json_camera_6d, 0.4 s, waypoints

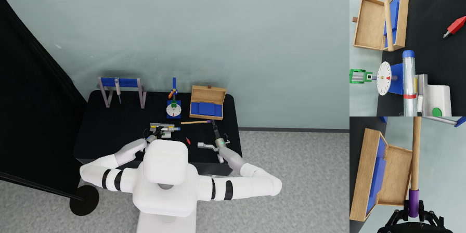R 257 40 1339, -24 -85 47, -15 -45 -88, 18. L -89 92 1376, 39 -40 83, 4 91 42, 24. Camera 1333, 1 -49 -87
{"right": {"position": [0.257, 0.040, 1.339], "rotation": [-0.957, 0.288, 0.020, -0.154, -0.449, -0.880], "gripper": 0.018}, "left": {"position": [-0.089, 0.092, 1.376], "rotation": [0.922, 0.130, -0.364, 0.036, 0.909, 0.415], "gripper": 0.024}}

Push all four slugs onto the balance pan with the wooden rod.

{"right": {"position": [0.261, 0.043, 1.345], "rotation": [-0.965, 0.261, -0.036, -0.125, -0.576, -0.808], "gripper": 0.004}, "left": {"position": [-0.079, 0.113, 1.382], "rotation": [0.928, 0.147, -0.342, 0.013, 0.905, 0.424], "gripper": 0.005}}
